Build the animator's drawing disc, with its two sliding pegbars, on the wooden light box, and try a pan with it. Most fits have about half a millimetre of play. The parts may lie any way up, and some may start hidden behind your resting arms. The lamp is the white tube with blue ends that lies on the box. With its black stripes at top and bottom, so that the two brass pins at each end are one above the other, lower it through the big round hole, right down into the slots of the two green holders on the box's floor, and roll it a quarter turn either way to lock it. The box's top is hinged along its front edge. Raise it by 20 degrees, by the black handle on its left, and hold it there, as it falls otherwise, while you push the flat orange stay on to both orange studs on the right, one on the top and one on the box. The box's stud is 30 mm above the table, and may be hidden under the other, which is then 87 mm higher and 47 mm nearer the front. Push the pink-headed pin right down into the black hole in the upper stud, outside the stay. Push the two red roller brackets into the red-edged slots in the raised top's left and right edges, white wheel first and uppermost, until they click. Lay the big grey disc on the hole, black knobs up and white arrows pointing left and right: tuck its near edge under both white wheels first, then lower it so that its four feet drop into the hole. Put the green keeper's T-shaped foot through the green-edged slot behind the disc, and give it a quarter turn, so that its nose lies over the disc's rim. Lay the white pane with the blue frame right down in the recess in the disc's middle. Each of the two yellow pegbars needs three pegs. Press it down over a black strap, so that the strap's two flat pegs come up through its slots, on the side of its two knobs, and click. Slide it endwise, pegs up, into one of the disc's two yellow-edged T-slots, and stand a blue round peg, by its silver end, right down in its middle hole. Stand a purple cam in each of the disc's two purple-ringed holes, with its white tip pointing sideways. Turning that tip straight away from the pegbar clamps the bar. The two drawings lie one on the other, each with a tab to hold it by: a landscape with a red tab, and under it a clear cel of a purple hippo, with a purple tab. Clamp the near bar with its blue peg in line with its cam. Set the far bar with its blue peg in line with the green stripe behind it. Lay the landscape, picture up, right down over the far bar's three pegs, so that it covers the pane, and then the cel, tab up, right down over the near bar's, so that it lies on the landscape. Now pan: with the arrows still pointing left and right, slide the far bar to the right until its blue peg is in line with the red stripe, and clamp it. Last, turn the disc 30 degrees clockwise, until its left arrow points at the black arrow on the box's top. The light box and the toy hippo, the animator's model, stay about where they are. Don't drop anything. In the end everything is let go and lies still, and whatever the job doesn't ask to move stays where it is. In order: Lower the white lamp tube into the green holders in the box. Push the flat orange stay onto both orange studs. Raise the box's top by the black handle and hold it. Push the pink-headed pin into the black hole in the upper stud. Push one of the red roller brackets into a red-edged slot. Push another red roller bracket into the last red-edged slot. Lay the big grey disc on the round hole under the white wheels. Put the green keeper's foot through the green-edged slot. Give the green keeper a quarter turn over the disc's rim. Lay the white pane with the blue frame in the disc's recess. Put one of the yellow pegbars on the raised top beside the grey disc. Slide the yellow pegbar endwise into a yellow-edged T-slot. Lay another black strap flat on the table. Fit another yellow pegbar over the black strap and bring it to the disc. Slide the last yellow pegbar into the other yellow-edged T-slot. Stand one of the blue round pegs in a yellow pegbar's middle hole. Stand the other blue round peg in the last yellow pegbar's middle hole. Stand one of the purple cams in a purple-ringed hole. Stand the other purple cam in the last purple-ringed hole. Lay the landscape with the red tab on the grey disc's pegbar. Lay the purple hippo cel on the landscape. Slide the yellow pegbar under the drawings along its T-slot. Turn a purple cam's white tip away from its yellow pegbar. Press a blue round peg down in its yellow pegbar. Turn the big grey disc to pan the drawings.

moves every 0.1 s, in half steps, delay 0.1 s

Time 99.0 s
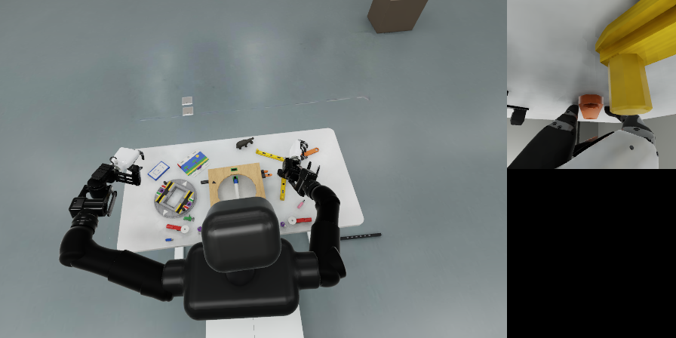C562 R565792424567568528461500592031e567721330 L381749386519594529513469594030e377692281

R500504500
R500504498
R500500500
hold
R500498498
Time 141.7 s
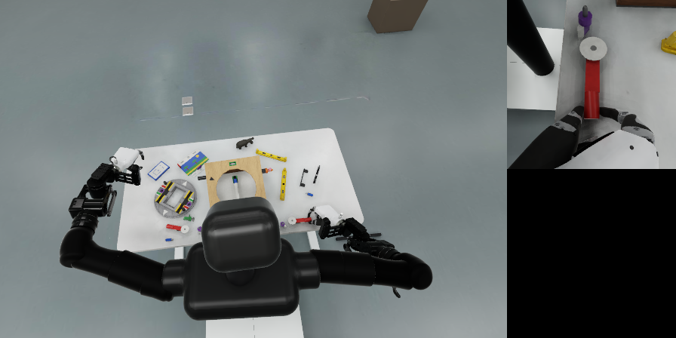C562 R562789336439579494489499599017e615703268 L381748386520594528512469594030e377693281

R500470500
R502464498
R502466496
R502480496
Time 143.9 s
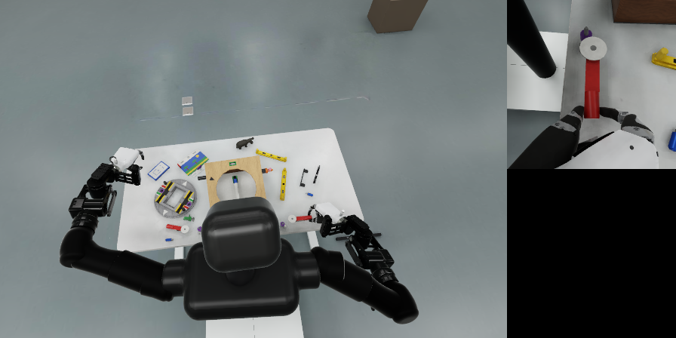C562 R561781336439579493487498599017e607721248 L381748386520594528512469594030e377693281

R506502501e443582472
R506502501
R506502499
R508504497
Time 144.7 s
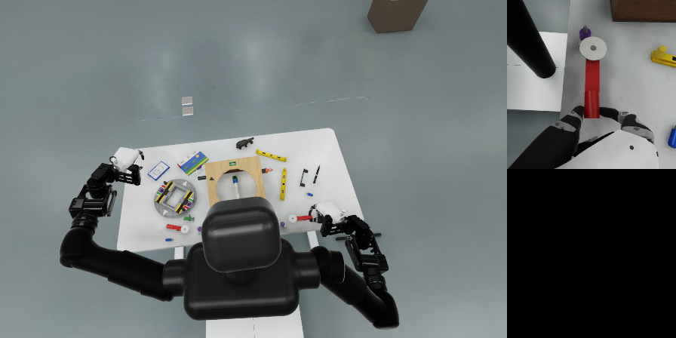C562 R562781336439579494489499599017e600733244 L381748386520594528512469594030e377693281

R486484512508500499490
R471466524516498500490
R453466536522496503490
R448476544526496503490
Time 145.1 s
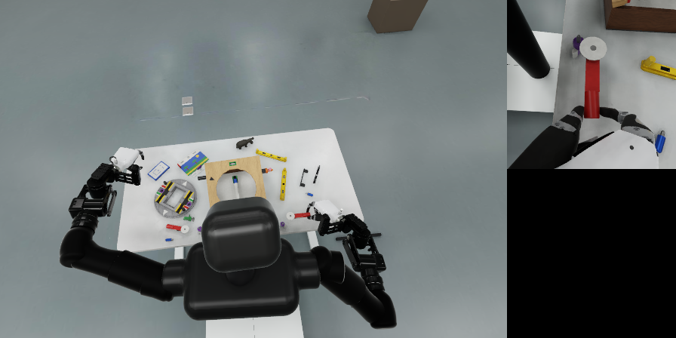C562 R558778339439579499488492599017e598735244 L381748386520594528512469594030e377693281

R445476547528498506490
R450476544526498505490
R457480539522498503490
R465482534518498502490
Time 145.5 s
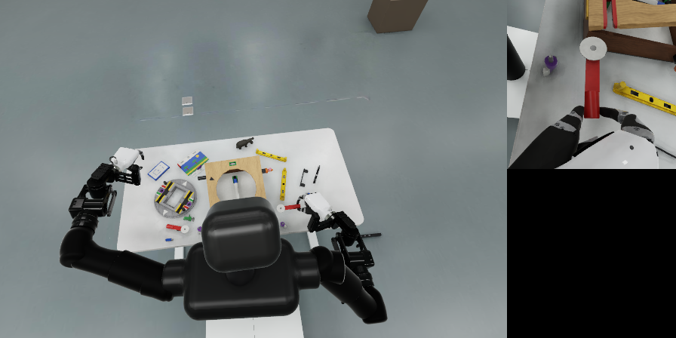C562 R547774347437577511486475596017e595742247 L381748386520594528512469594030e377693281

R472484527514498504490
R479490521512500502490
R488494513506500501490
R491502505
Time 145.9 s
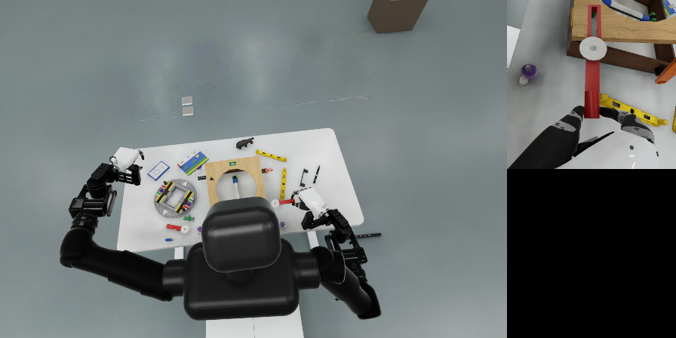C562 R542772352436575517485466593017e592746250 L381748386520594528512469594030e377693281

R490510503
R490510501502500500490
R492506503e508494503
R492508501e512492504
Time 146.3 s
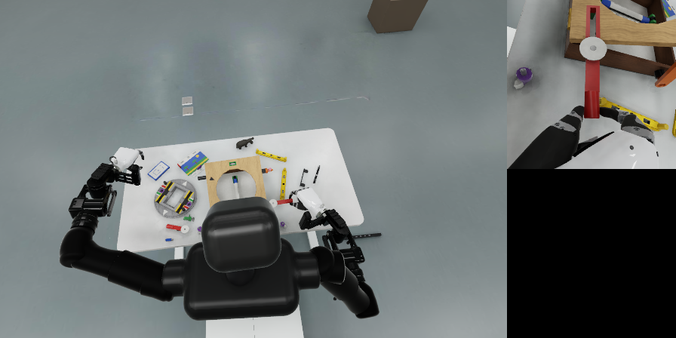C562 R540773352435574517485465593017e592747251 L381748386520594528512469594030e377693281

R498508502
R494508501
R496506501
hold
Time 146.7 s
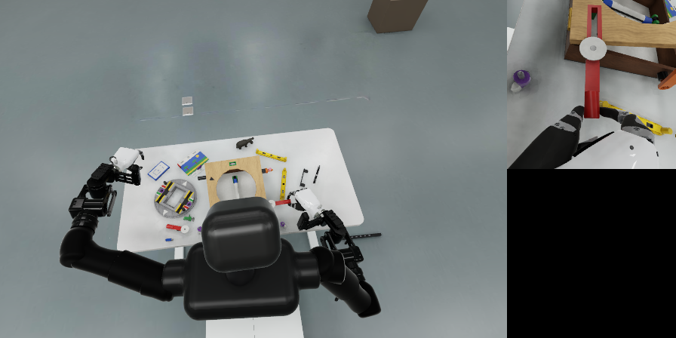C562 R538775352435574517485465593017e593746251 L381748386520594528512469594030e377693281

Re508494501
Re508494501
hold
hold
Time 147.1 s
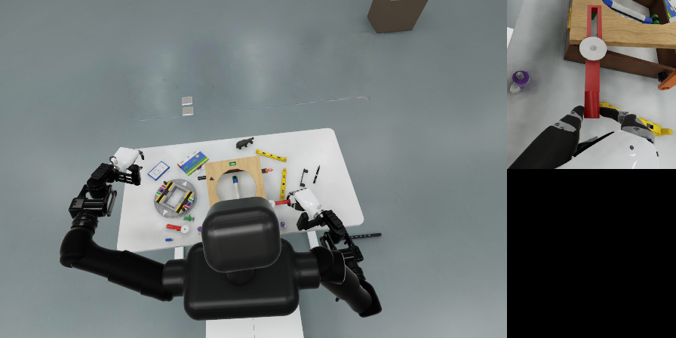C562 R538775352435574518485465593017e593746252 L381748386520594528512469594030e377693281

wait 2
Le493524493
Le490550487
L495510495e490566485
L491522491e494574487
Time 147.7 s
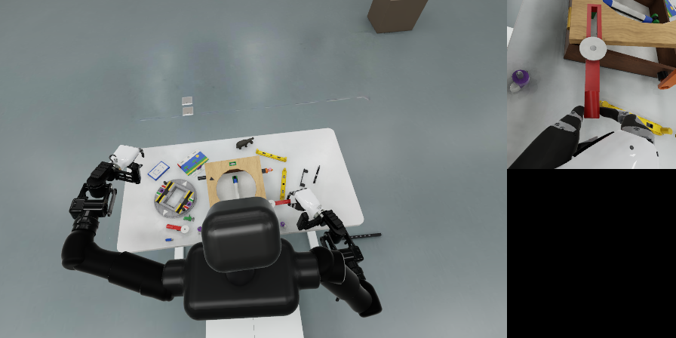C562 R538775352436574518485465593017e593746252 L382745388521593531513466593030e376698280

L488534484492498503500e499582490
L479544477487496506500e503592492
L473552472485494506500e511606495
L469552472485492506500e518618500
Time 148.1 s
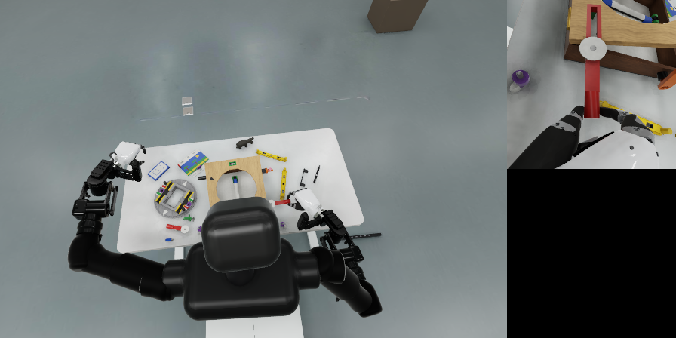C562 R538775352435574518485465593017e593746252 L385742390522592534515463592030e376707280

L463552471485490504500e528626506
L456552468486488502500e539632511
L450554465486484500500e533612506
L442556464486480500500e527590497
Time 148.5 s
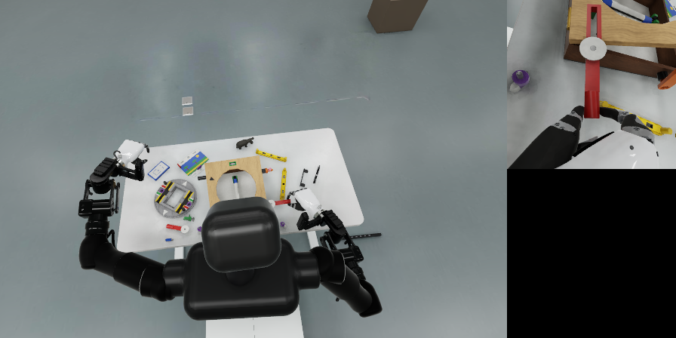C562 R538775352435574518485465593017e593746252 L388741391521592533520463590030e378717282

L438558462484480498500e519568490
L442560462484482498500
L446558465484482500500
L444556467484482502500
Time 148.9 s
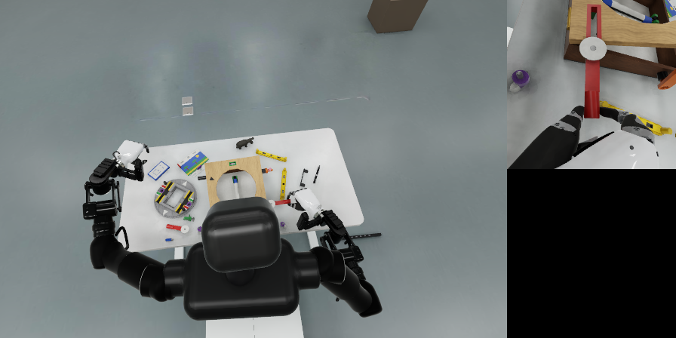C562 R538775352435574518485465593017e593746252 L388742390523592533519462591030e381725284

L444552467486482502500
L442552466485484504500
L444554465485484504500
L457538474490486501500
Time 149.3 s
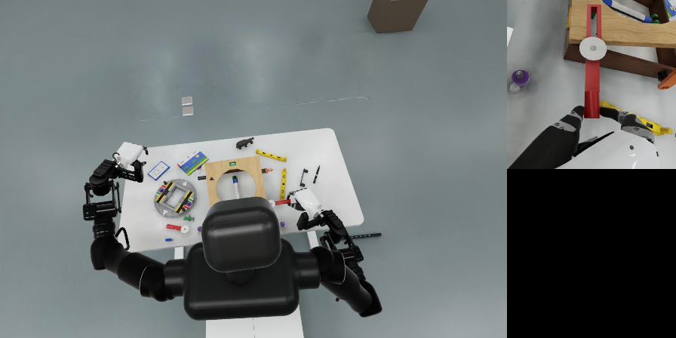C562 R538775352435574518485465593017e593746252 L385745389521593531517465592030e381726284

L472524484494492501500
L483514490496496501500
L489508493
L492504497
